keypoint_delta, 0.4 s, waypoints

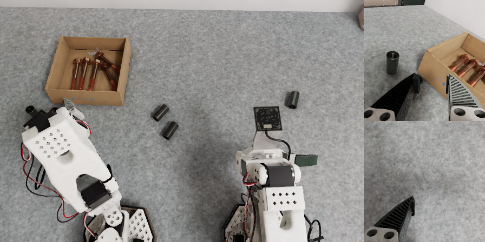R 124 521 182, -2 88 48, 100 2 1, 111. L -243 504 273, -54 28 79, 74 -28 61, 29. Camera 566, -1 90 44, 100 2 0

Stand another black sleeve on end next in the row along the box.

L529461512537535501570581495
